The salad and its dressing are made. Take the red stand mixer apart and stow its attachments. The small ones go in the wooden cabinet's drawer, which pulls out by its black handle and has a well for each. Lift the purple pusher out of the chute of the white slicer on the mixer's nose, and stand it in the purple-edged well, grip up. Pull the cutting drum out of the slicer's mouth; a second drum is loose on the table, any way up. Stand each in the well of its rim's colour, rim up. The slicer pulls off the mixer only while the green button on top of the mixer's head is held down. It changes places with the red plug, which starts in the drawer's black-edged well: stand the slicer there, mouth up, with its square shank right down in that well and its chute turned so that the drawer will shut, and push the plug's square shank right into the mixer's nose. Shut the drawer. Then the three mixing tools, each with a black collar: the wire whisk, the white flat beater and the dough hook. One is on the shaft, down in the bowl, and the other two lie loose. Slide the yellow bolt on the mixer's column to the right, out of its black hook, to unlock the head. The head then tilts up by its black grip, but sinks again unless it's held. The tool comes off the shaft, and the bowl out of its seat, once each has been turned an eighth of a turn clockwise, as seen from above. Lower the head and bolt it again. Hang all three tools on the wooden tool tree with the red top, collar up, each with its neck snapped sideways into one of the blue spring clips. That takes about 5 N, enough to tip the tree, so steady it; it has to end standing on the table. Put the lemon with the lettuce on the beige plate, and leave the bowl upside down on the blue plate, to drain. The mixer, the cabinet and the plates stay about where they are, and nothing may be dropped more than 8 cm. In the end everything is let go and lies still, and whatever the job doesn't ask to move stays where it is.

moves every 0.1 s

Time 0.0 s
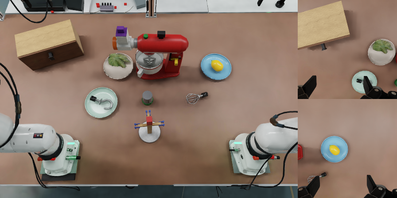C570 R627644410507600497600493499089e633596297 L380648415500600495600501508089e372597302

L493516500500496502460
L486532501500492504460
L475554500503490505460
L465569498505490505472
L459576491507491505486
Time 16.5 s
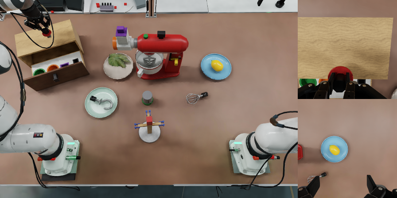C570 R627644410507600497600493499089e633596297 L346707437501600498594500533025e366608323

L467507540
L476510529502499502490
L485511518
L491511512
L493505509
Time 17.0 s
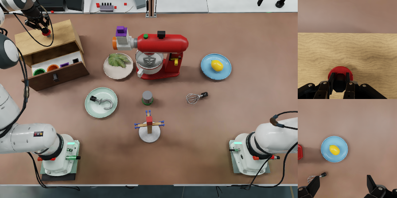C570 R627644410507600497600493499089e633596297 L340715445501600498594500534025e364615332

L493500508
L494499507
L494502507
L494502507
L494502507
L494502507
L494502507
L494502507
L494502507
L494502507
L494502507
L494502507502499501531
L494502507502499501531
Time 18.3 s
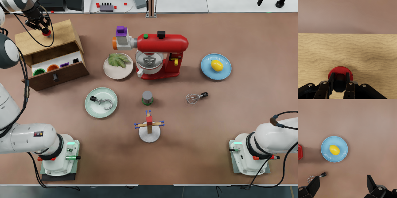C570 R627644410507600497600493499089e633596297 L340716445501600498594500534029e364615332

L494502507502499501531
L494501506502499501521
L493499505502499501510
L494496504
L496494502
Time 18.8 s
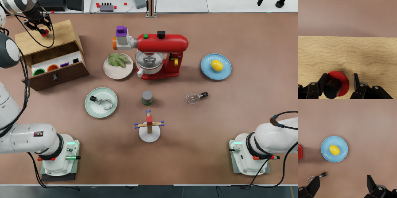C570 R627644410507600497600493499089e633596297 L339718446501600500594500535055e364616333

L498494502
L500494501
L501494500
L501495500
L501496499
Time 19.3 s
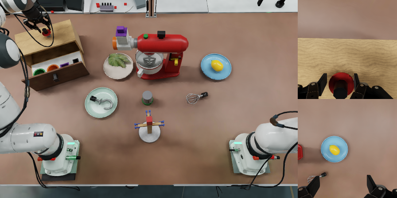C570 R627644410507600497600493499089e633596297 L338717447500600501594500535055e364616333

L501482498
L501467497
L504457496498501501500
L507452495497502502500
L522459494495505503500
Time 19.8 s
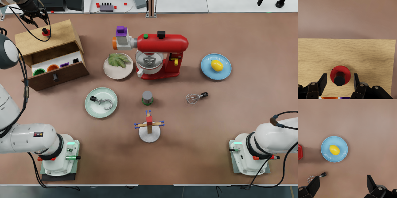C570 R627644410507600497600493499089e633596297 L341705447501600501594499533055e365614331

L534467493494508505500
L550475491494509505500
L561478489495509506500
L567478486496508505533
L568476482497506505533
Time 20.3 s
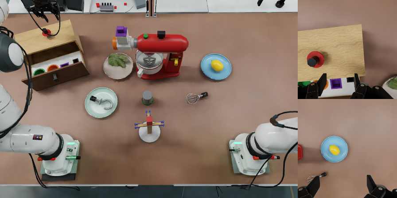C570 R627644410507600497600493499089e633596297 L364695446500600496598501521062e371612329

L566474479497505505532
L564473477498504504520
L563473475499504504507
L562473474499504504500
L561473472499504504500
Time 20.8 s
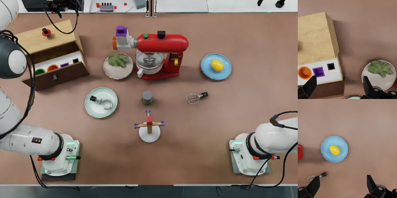C570 R627644410507600497600493499089e633596297 L394684439501600495599500513088e378608323

L561473471500503504500
L560472470500503504500
L559471470501503504500
L558470470501503504500
L557468471502502504500
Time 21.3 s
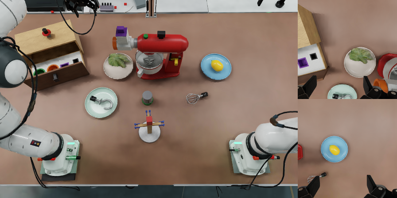C570 R627644410507600497600493499089e633596297 L422674429503600495600497506088e383605318

L557467471502502504500
L556466471502502504500
L555466471502502504500
L554466472502502504500
L549469474503502504500
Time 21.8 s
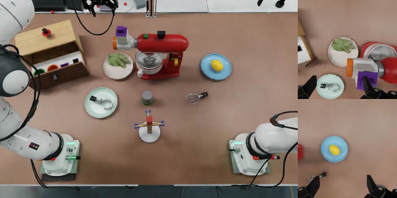C570 R627644410507600497600493499089e633596297 L448661416505600496600495499088e388604314

L545472476503502504500
L535480481503501503500
L528487485503501503500
L517503492503500503500
L509515496503499504500
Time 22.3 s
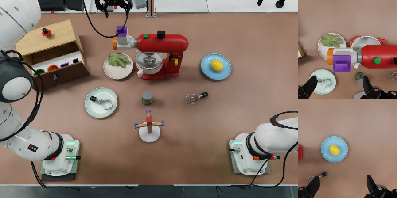C570 R627644410507600497600493499089e633596297 L463654407506600498600493494088e392604312

L501529501503498504500
L498540503503498504500
L495544503503498504500
L493543501503498504500
L492535500503498504500
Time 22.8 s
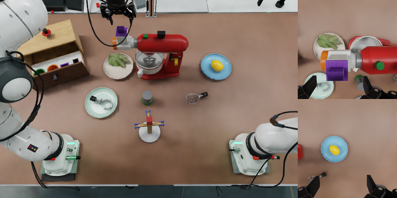C570 R627644410507600497600493499089e633596297 L466667408506600497600493493088e392604311

L491529500503498504500
L490521499503498504500
L490516500503498504500
L490510500503498504500
L490506500503498504500
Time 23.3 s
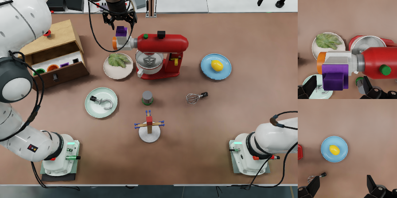C570 R627644410507600497600493499089e633596297 L466674407506600497600494494088e392604311

L490503501504498504500
L490502501504498503500
L490502501504498504500
L490502500503498504500
L492502499502498503460
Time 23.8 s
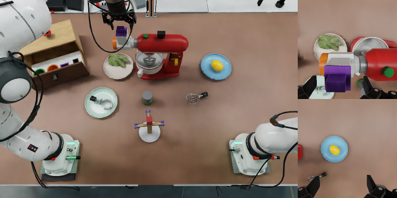C570 R627644410507600497600493499089e633596297 L465674408504600499600496494088e392603311

L495501498502499501460
L497501499501499501460
L498500500501499500460
L499500500500500500460
L501500501500500500460
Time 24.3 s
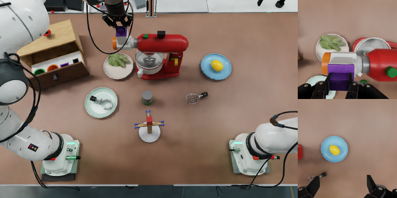C570 R627644410507600497600493499089e633596297 L463674407503600501600497495035e391602309

L501500501500500500466
L501500501500500500466
L501500501500500500466
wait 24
L501484501
L500469500
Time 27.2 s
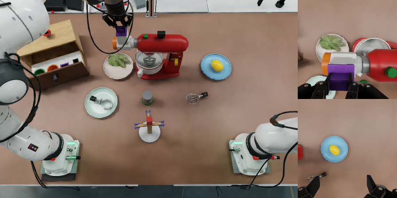C570 R627644410507600497600493499089e633596297 L463674407503600501600497495035e391602310

L499452500
L499441500
L499441500
L498446500
L489464500498497501490
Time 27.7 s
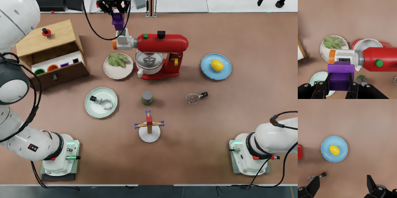C570 R627644410507600497600493499089e633596297 L462653407503600502600497496035e391603310

L481480500496495502490
L463503501496493503490
L446519501496492503490
L432533500496492503490
L422541494497493502490
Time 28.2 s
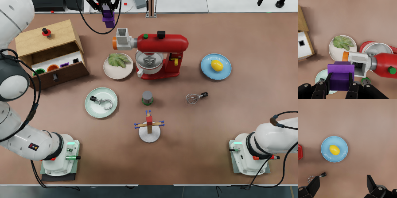C570 R627644410507600497600493499089e633596297 L449655412500600499600501507035e388603311

L419544488498494501490
L417544482498496501490
L418544477499496500490
L420545476499497499490
L422546477500497499490
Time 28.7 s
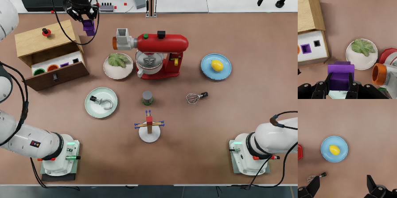C570 R627644410507600497600493499089e633596297 L420672414496600497599504515035e380598304

L422546477500497498490
L423546477500497498490
L423546477500497498490
L424545477500496498490
L425544478501496498490
